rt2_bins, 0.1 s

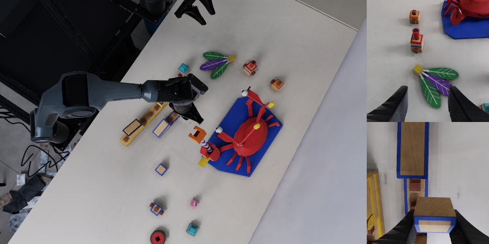R 325 -1 77, 1 2 -100, 99 -15 1, 31. L 232 279 204, 77 -7 -64, -11 -99 -1, 42. Camera 453 -195 964, -12 18 -98, 84 55 0

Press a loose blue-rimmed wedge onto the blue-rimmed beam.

0 127 127 126 128 128 128 255 128 128 128 128 128 128 143
